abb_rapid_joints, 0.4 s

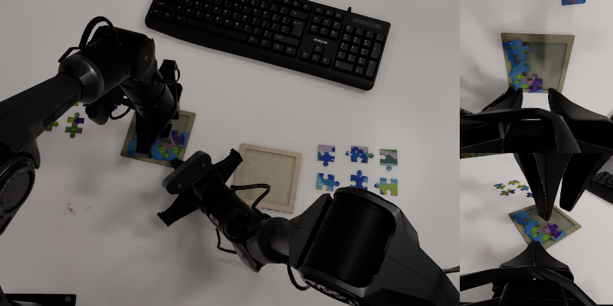R joints 65 129 -48 26 -46 -8, 270 95 14, 62 61 -50, 70 -72 0, 0. L joints -26 116 -75 -10 54 -100, 328 113 50, -6 -13 -99, 98 -19 -3, 39. Camera 7 -9 852, 33 2 -94, 3 -100 -1
T_ROB_R: MoveAbsJ [64.6,128.5,-47.8,25.7,-45.8,-8.4], vmax, fine, tool0;
T_ROB_R: g_MoveTo 0.0;
T_ROB_L: MoveAbsJ [-26.2,116.1,-75.1,-10.3,53.7,-99.7], vmax, fine, tool0;
T_ROB_L: g_MoveTo 38.7;

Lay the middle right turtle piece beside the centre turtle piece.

T_ROB_L: MoveAbsJ [-27.5,117.9,-75.3,-11.8,52.2,-103.1], vmax, fine, tool0;
T_ROB_L: g_MoveTo 37.4;
